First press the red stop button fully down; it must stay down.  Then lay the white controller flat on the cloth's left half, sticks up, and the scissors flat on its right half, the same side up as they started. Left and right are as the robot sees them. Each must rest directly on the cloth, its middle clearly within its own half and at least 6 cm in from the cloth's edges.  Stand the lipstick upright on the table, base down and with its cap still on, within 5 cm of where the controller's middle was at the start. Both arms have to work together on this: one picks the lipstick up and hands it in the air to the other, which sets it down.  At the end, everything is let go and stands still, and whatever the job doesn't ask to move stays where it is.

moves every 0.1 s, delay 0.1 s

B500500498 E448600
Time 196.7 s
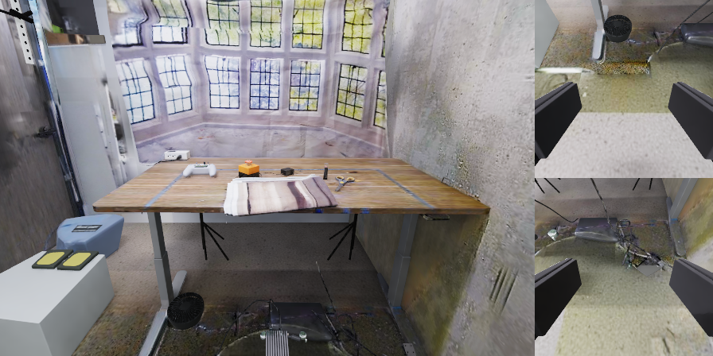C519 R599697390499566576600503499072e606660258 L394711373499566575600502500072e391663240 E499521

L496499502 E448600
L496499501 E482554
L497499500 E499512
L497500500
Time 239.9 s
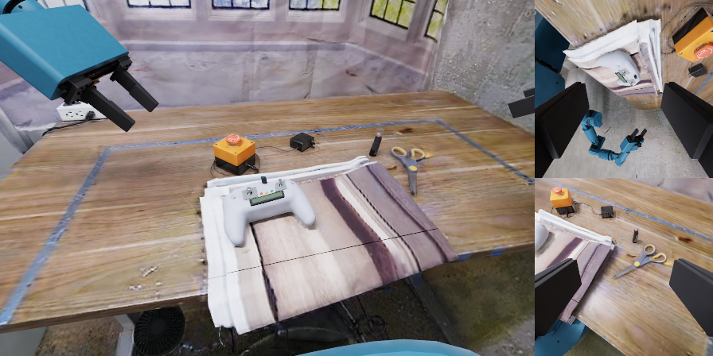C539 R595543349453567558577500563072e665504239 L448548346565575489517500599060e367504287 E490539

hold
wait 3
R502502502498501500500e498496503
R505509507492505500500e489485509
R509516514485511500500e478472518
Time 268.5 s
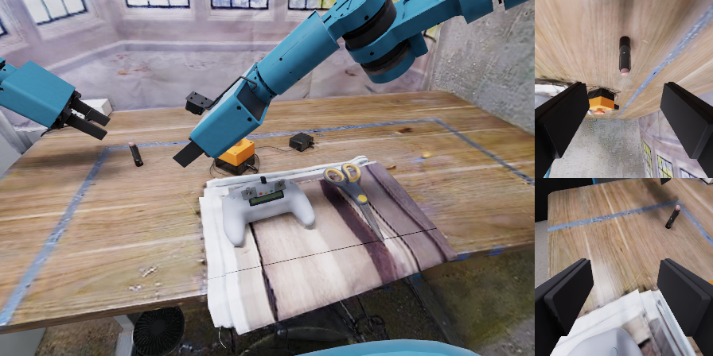C539 R463561342427567512516500599052e581479303 L405573383562575523465501594059e352520290 E490539

hold
hold
hold
hold
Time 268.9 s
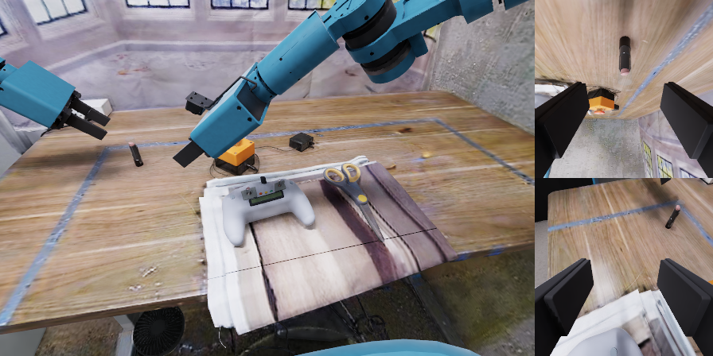C539 R463561342427567512516500599052e581479303 L405573383562575523465501594059e352520290 E490539

hold
hold
hold
hold
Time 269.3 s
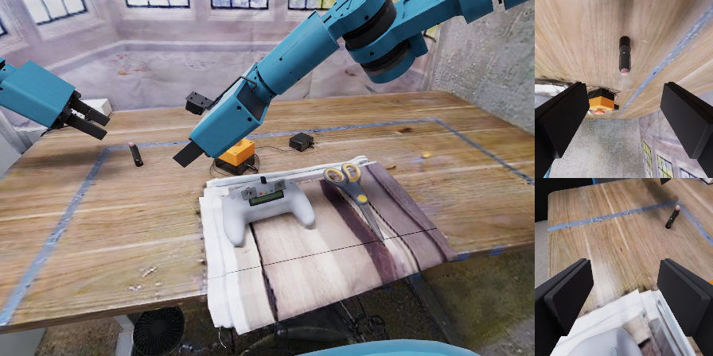C539 R463561342427567512516500599052e581479303 L405573383562575523465501594059e352520290 E490539

hold
hold
hold
hold
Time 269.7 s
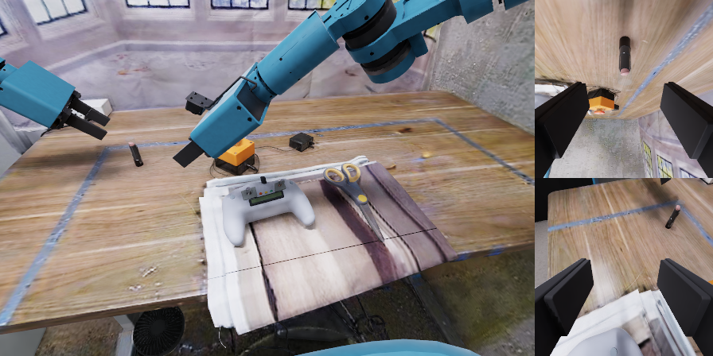C539 R463561342427567512516500599052e581479303 L405573383562575523465501594059e352520290 E490539

done
